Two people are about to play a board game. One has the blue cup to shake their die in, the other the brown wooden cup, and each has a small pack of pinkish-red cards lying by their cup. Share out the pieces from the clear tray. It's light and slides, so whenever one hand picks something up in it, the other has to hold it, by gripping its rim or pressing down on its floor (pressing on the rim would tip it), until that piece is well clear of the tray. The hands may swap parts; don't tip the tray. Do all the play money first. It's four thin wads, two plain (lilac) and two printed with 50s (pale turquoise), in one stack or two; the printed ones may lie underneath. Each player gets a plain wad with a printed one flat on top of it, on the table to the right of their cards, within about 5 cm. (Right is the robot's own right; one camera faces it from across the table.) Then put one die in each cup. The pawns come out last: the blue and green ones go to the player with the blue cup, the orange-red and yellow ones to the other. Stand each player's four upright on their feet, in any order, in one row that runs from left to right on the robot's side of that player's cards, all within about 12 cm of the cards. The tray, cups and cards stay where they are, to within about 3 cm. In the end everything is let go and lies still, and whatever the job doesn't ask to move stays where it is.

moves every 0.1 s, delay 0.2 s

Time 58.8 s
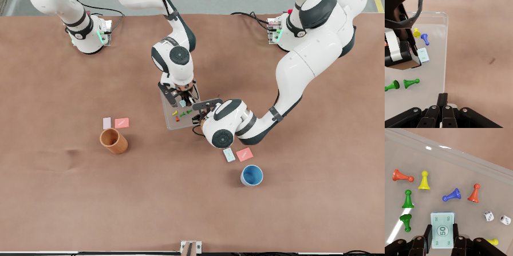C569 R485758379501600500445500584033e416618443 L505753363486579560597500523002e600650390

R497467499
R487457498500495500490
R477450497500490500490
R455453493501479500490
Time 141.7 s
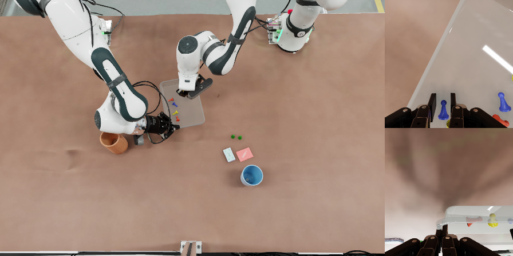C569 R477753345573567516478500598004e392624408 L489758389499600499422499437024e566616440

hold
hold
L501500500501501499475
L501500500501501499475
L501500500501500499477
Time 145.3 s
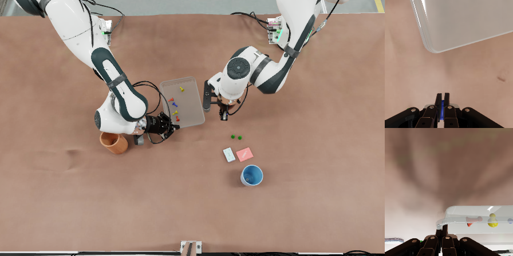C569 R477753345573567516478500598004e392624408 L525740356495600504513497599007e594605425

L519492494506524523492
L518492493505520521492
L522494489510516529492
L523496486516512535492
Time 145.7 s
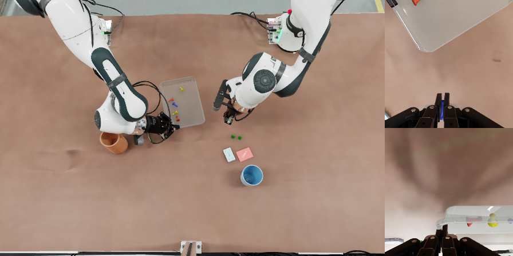C569 R477753345573567516478500598004e392624408 L531739352475596514542497591007e604606420

L525497479520507542492
L526498471523503545492e569555439
L524500466524500547492e571574435
L519501465525499548492
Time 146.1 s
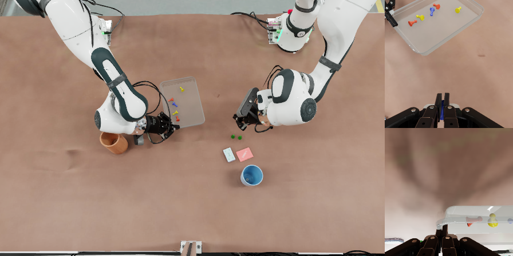C569 R477753345573567516478500598004e392624408 L540737350450580532551497586007e616610413

L514508465523499545492
L509514467521499541492
L501521473515499531492
L495524479511499522492
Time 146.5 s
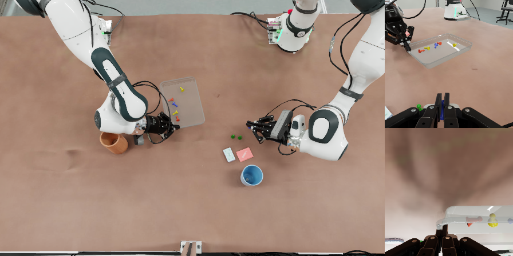C569 R477753345573567516478500598004e392624408 L553738342420535549552498585007e636635395

L490522486506499513492
L489517491502500507492
L490512495500500503492
L492509498
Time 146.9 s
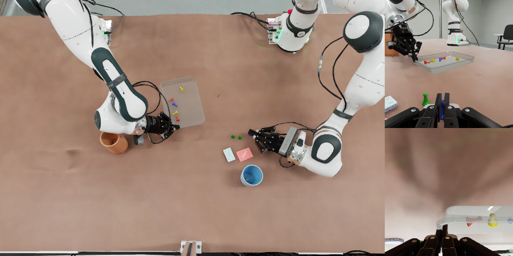C569 R477753345573567516478500598004e392624408 L554748337415515550550498586007e641657388

L493506500
L495505501
L495504502
L496503503
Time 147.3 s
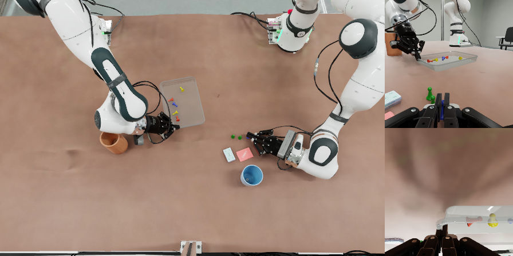C569 R477753345573567516478500598004e392624408 L553750336414514550550499587007e640662388

L496502504
L496501504
L496501504
L497501503
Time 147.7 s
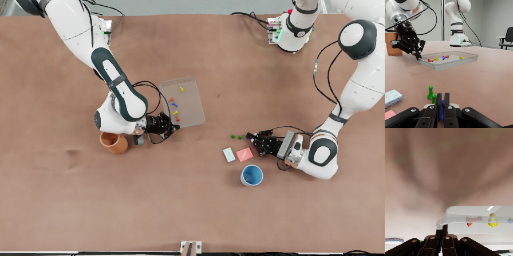C569 R477753345573567516478500598004e392624408 L552751336414514550550499587007e640663387

L498501503
L498501503
L498501503
L498501503
L498501503
L498501503
L499501503
L500501502
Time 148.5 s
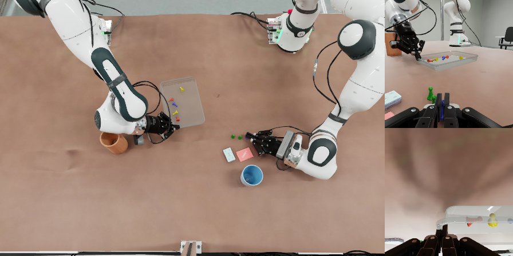C569 R477753345573567516478500598004e392624408 L552751336414514550550499586007e639663387

L501501502
L502501501
L502501501
L502501501
L502501501
L502501501
L502501501
L502501501
hold
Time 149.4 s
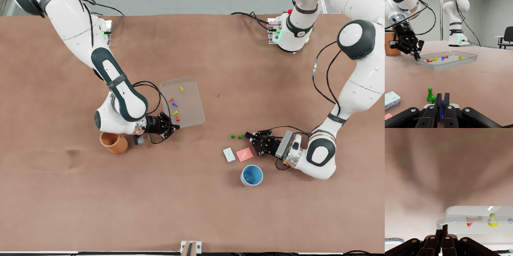C569 R477753345573567516478500598004e392624408 L551751336415514551551500586007e639663387

hold
hold
hold
L501499500500500500523
L500499500500500500523
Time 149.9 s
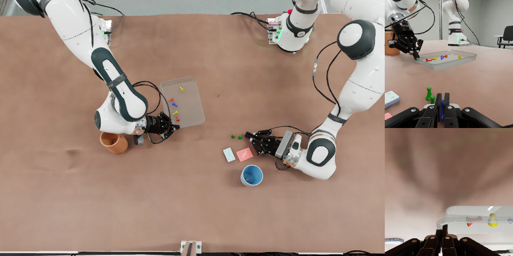C569 R477753345573567516478500598004e392624408 L551751336415514551551500586007e639663387

L500499500500500500522
L500499500500500500511
hold
hold
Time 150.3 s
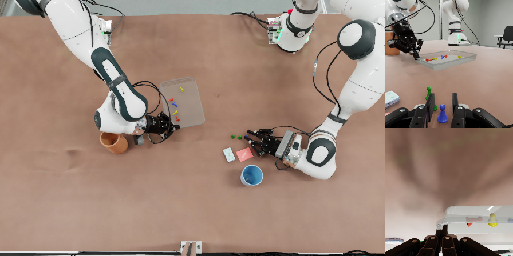C569 R477753345573567516478500598004e392624408 L552751336415514551551500586030e639663387

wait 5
L500494500
L500488500
L500476500
L500466501
L494461506497500494500
L488459511494499487500
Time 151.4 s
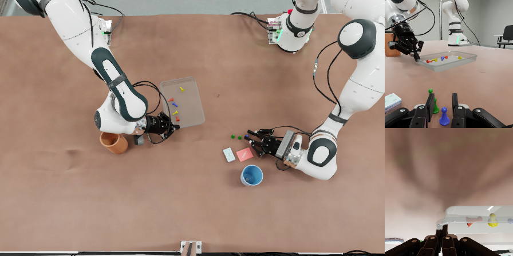C569 R477753345573567516478500598004e392624408 L552749336415514551552501586030e639660388

L477469518488498475500
L469479524483498465500
L464490531478498456500
L463497536475499450500
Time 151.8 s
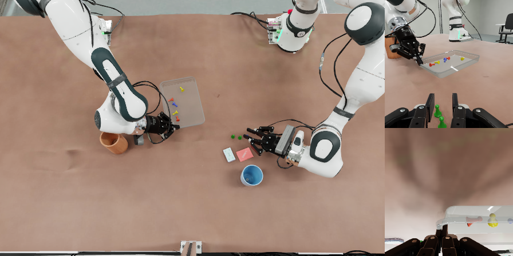C569 R477753345573567516478500598004e392624408 L546739335418532547551504586030e635643392

L465500536473498448500
L469501533472497449500
L475501527475489452500
L486498518481487466500
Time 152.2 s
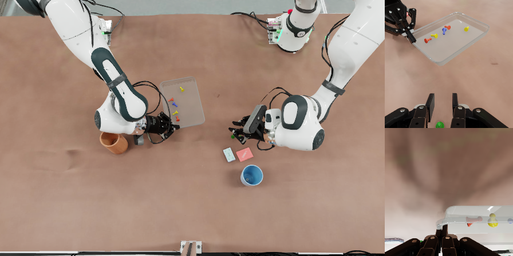C569 R477753345573567516478500598004e392624408 L531739343447578534553500585030e618619404

L489498513484483470500
L497499506488484477500
L495501504491474478500
L490499503493472483500
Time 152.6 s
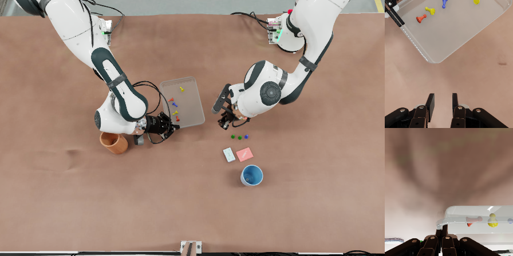C569 R477753345573567516478500598004e392624408 L524739350476596513544498590030e601608417

L484498506494465483500
L483496505495467486500
L475494508497455489495
L470495509499446492495
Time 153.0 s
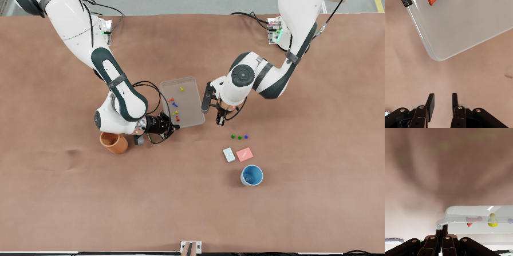C569 R477753345573567516478500598004e392624408 L521740352491599504520498598030e594607422

L476496505500455495500
L471499506500450497500
L466502508501443499500
L460504511501433500500
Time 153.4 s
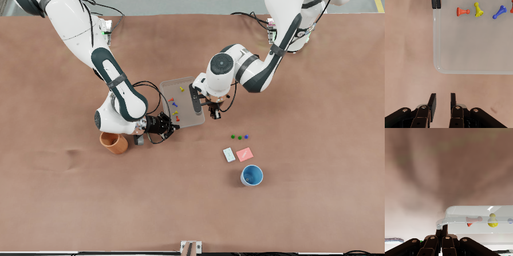C569 R477753345573567516478500598004e392624408 L513739357498600501474499597025e587608427

L453504516502429501500
L450503518503427501500
L449502518503427501500
L449502517503426502500
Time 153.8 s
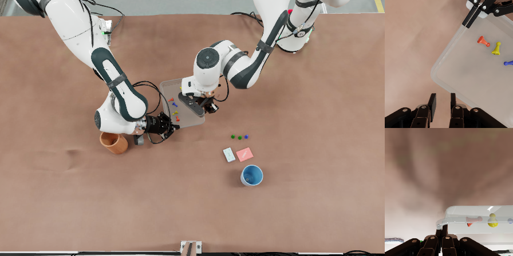C569 R477753345573567516478500598004e392624408 L503739362499600499421500562025e580610429

L449502516502426502500
L450504516502426502500
L450505517502427502500e469523512
L453511515503433502500e469525510
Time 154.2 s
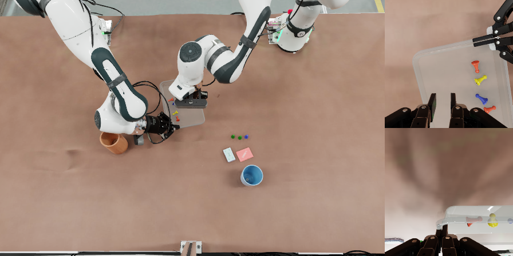C569 R477753345573567516478500598004e392624408 L488740369498600499402498483025e571614434

L457516514503438502500
L467521508503454501500
L475523504502468501500
L483520501501481501500
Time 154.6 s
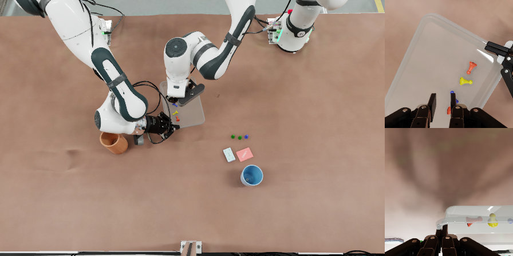C569 R477753345573567516478500598004e392624408 L477743374498600499430498429025e564620437

L488517498501488501500
L489510497500492502500
L489506497500494503500
L489502498500495503500
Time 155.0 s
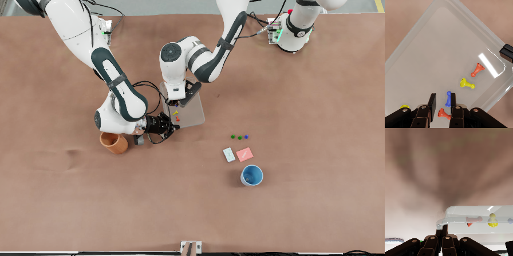C569 R477753345573567516478500598004e392624408 L476749375500600500439499421025e561624437

L489500499500495503500
L490500499500496502500
L490500499500496502500
L490500499500496502500
L490500499500496502500
L490500499500496502500
L491500499500496502500
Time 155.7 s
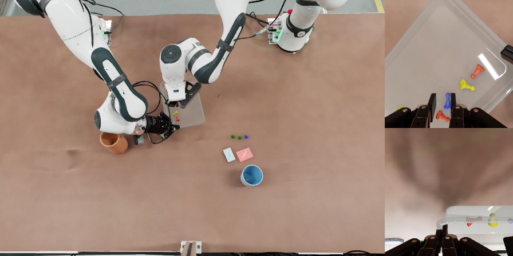C569 R477753345573567516478500598004e392624408 L475750375499600500440499420025e560625437

L494501500500497501500
L497501500
hold
hold
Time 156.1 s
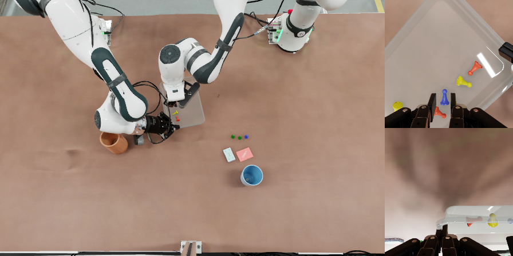C569 R477753345573567516478500598004e392624408 L473750375498600500442498418025e559626437

hold
hold
hold
hold
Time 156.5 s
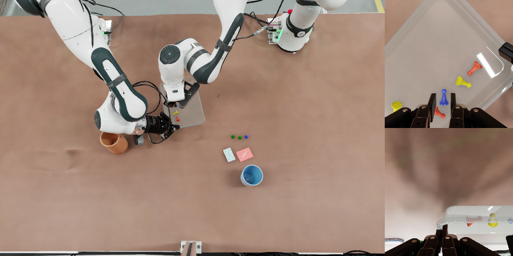C569 R477753345573567516478500598004e392624408 L473750374498600500443498418025e559626437

hold
L500504500
L500508500
L500514500500501499500
L500517499
L499517499500501498500
L498516499
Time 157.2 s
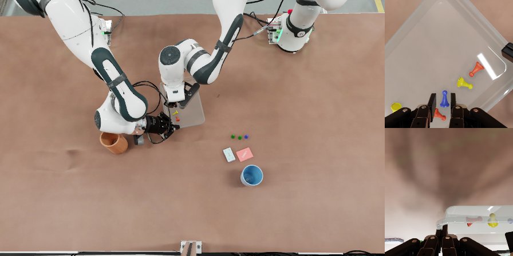C569 R477753345573567516478500598004e392624408 L474752375498600500443499418025e558627437

L498512499
L498509499
L498504499
L499502499
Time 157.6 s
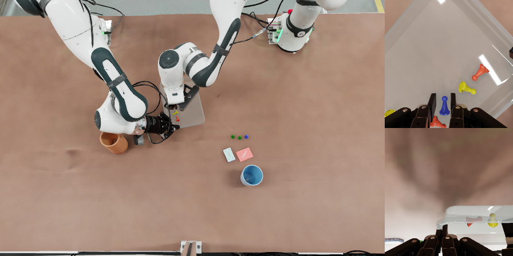C569 R477753345573567516478500598004e392624408 L474757375500600500443500418025e557630436

hold
hold
hold
L499500499500500500475
L499500499500500500475
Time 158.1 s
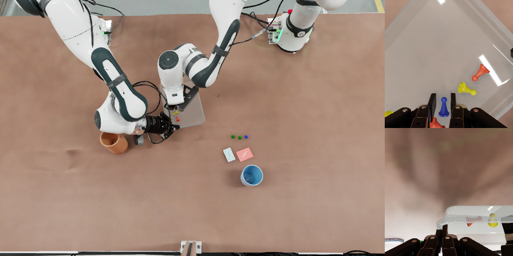C569 R477753345573567516478500598004e392624408 L473758375500600500442500418025e556631436

L499500499500500500477
L500500499500500500492
L500501500500500500491
L500501500500500500491
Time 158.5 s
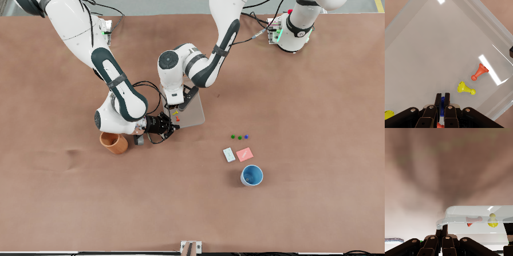C569 R477753345573567516478500598004e392624408 L473758374500600500442500418008e556631436

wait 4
L500494500
L500489500
L501476499
L503464500500502500491
L512453498501510499491
L521447497501519498491
L536451492500537497491
